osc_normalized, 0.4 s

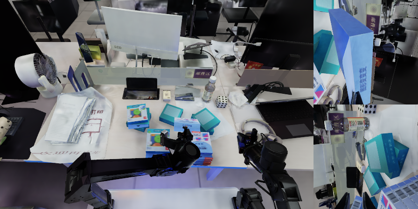R 231 -289 228, 90 8 -42, -42 -3 -91, 14. L 253 -65 240, 90 -31 -30, 31 -2 95, 2. Camera -99 62 858, 63 1 -77, -1 -100 -2

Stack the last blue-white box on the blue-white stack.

[0.000, 0.000, 0.000, 0.000, 0.000, 0.000, 0.66, -0.122, -0.264, -0.003, 0.002, 0.002, 0.037, 1.00]
